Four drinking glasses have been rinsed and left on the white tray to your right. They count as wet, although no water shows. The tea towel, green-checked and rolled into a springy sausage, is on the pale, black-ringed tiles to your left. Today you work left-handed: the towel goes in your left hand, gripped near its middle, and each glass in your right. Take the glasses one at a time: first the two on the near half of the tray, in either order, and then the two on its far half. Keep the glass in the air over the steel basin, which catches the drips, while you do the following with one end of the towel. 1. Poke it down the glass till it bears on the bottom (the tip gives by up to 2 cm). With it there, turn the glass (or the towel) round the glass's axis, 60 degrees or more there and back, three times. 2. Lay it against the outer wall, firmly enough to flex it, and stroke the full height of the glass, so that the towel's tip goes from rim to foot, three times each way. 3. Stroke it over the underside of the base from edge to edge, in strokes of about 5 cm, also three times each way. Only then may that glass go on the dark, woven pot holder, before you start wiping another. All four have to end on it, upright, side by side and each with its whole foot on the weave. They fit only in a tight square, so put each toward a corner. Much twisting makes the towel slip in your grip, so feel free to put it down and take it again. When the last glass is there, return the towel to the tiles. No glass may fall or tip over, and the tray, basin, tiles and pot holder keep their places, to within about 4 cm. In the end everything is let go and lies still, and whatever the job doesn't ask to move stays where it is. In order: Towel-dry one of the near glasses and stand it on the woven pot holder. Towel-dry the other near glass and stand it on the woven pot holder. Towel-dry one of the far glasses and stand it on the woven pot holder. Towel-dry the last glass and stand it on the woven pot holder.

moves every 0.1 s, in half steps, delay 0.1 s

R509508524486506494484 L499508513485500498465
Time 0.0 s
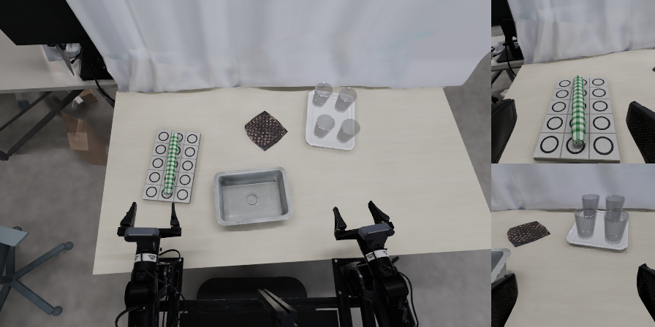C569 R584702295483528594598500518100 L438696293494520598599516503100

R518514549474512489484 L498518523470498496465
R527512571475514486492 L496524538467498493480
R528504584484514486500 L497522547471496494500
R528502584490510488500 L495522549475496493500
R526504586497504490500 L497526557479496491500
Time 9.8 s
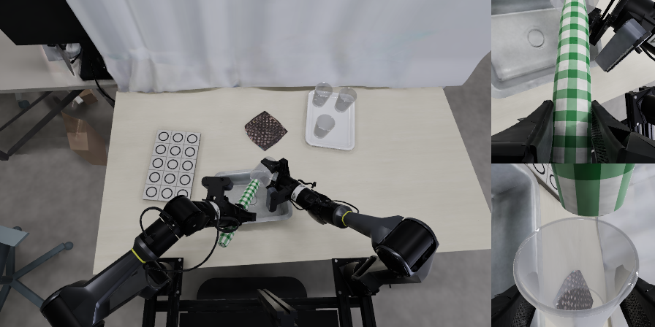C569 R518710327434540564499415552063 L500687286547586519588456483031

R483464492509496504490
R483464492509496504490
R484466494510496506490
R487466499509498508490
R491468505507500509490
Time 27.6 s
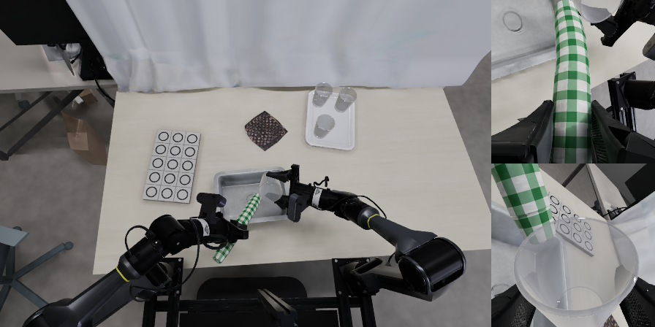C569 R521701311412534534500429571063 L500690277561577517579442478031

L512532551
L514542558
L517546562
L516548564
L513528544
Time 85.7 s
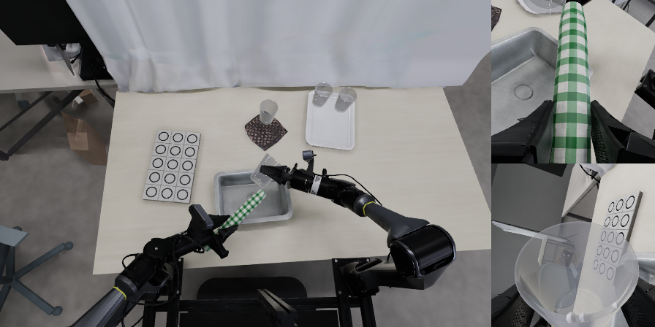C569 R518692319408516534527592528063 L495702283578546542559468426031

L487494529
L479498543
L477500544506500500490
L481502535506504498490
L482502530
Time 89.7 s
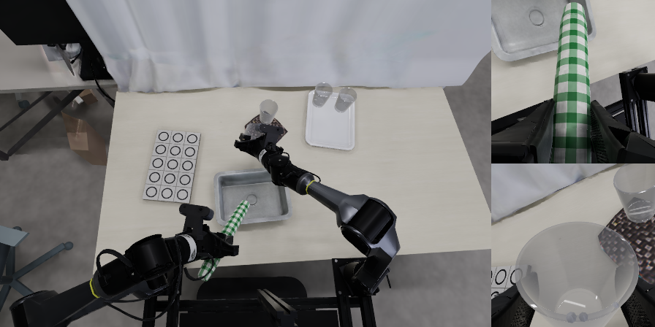C569 R508710356470560574592540504064 L491677269550584523587454481031

R507534569522538460490 L502500506
R514520548517528470490 L504498505
R519516545517524472490 L502498506
R518512543520522474490 L503498503
R519510545520524474490 L503498503
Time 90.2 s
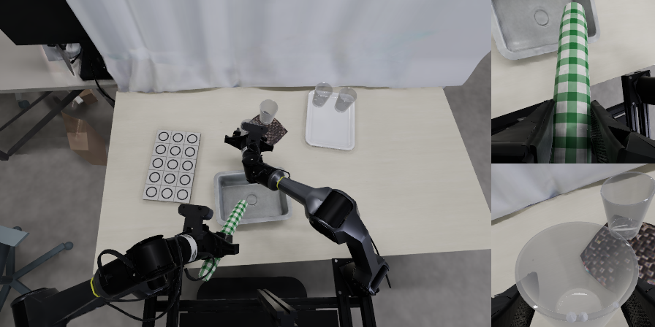C569 R506719365495557582597522491064 L491677269548584524588455483031

R522504533515518479490 L503498503
R524500526513516482490
R521496523514514484490
R522494525516516483490
R521494523514514484490
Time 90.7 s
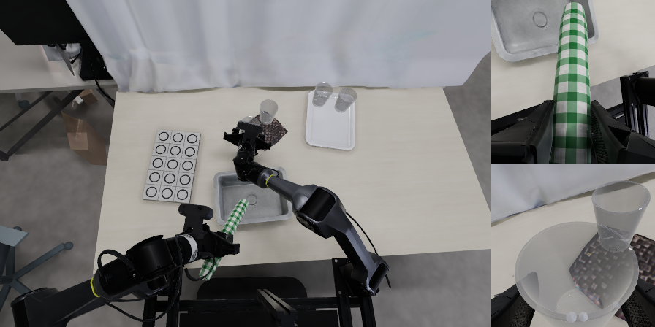C569 R507723370507552585598513484064 L491677269549584525587454482032

R521494521514514484490
R522492521514514484490
R522492519514514484490
R521490515511512487490
R518484512509510489490
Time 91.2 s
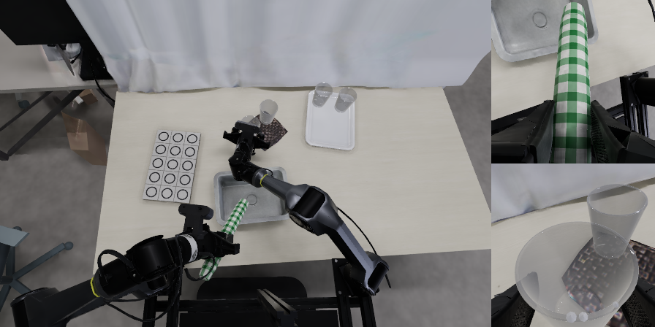C569 R508726373515548586597508479064 L491677269549584525587454482032

R517480508510508491490
R516480506509506493490
R516482506509506493490
R516482506509506493490
R514484506507506494490
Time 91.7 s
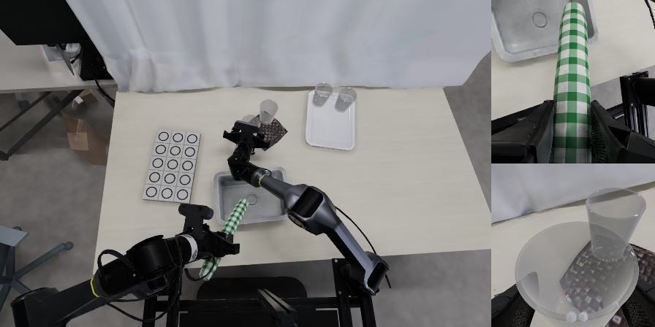C569 R509726374517546587597506478064 L491677269549584525587454482032

R509490504503504497490
R505494503
hold
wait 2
R502512516
R506522529
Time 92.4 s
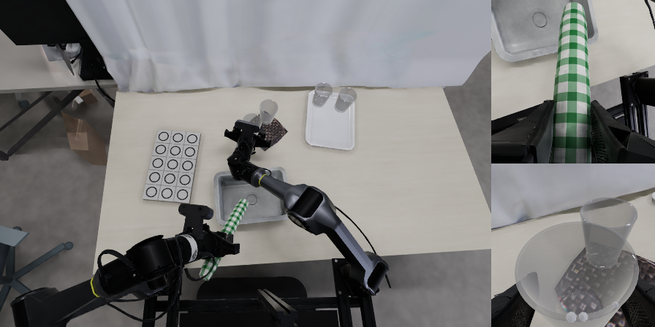C569 R510724374520544588597504476064 L491677269549584525587454482032

R508530535
R512530536
R509526531
R505520526
R501512516
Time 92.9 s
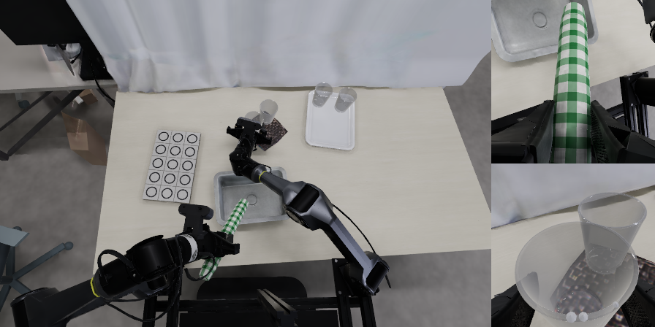C569 R512729380521544587597505475064 L491677269549584525587454482032

R500510515
R500510515
R501512516
R501516518
R502514516
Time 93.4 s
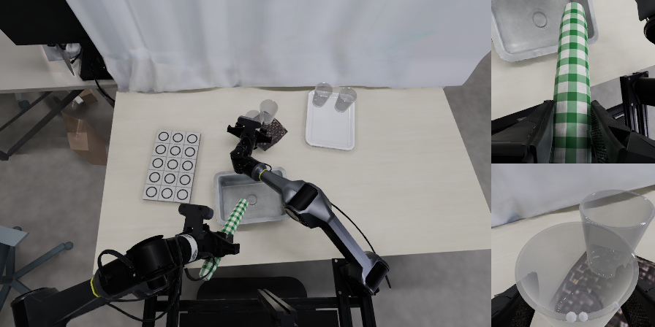C569 R512731382520544587597505475064 L491677269549584525587454482032

R501510512
R500506508
R497502505
R497502505
R497502505
